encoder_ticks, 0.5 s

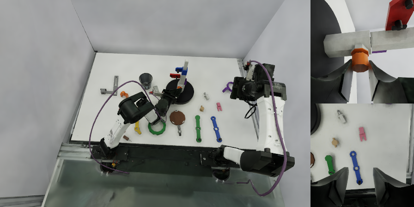R joints -8 71 81 -66 -2 -4, 268 -341 252, 56 -5 -83, -7 -100 1, 45. L joints -51 130 51 79 -28 -83, 384 -71 96, 93 -36 1, -6 -12 99, 26. Camera -159 42 930, 47 3 -88, 6 -100 0
1958,2853,2966,1297,2022,2001,45,1471,3525,2627,2949,1725,1109,26

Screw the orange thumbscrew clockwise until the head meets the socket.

1958,2853,2966,1297,2022,2001,46,1443,3466,2663,2844,1686,1787,0
